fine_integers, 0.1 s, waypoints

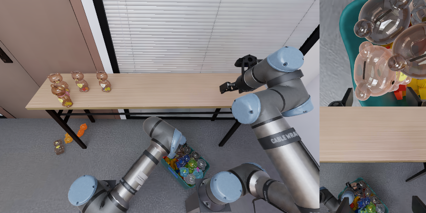R 371 -371 1072, 48 1 -88, 1 -100 0, 88. L 462 -151 262, 27 16 -95, -88 -36 -31, 77. Camera -127 -4 1559, 64 -3 -77, -2 -100 2
37147,-37063,107222,-30381,-201,-7715,8759,46174,-15084,26180,-23692,15842,-2000,7725

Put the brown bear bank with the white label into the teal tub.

37147,-37063,107226,-30380,-201,-7716,8760,45366,-14004,33179,-23675,15816,-2107,7729
